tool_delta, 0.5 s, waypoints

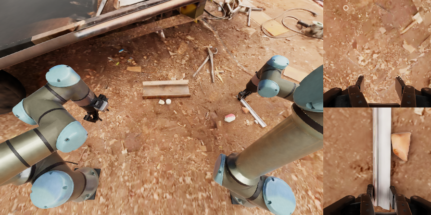R 530 744 435, 0 100 -2, -91 0 -41, 31. L -309 616 261, 0 100 0, -35 0 -93, 56. Camera 759, 0 90 44, 100 0 0

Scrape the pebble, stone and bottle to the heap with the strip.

R492566498500499533469 L500500500500500500501
